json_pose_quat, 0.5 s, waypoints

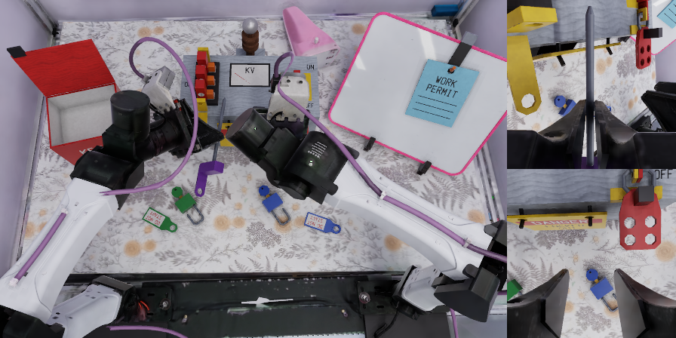R 297 -23 227, 72 0 -69, -5 -100 -6, 44. L 318 94 213, 55 -67 -49, -15 -66 73, 7. Camera 22 27 893, 31 -1 -95, -3 -100 0
{"right": {"position": [0.297, -0.023, 0.227], "rotation": [0.015, -0.919, 0.036, -0.392], "gripper": 0.044}, "left": {"position": [0.318, 0.094, 0.213], "rotation": [0.407, 0.863, 0.051, 0.296], "gripper": 0.007}}

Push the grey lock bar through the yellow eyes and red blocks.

{"right": {"position": [0.257, 0.025, 0.264], "rotation": [0.127, -0.813, 0.152, -0.547], "gripper": 0.043}, "left": {"position": [0.323, 0.087, 0.233], "rotation": [0.433, 0.845, 0.022, 0.313], "gripper": 0.000}}
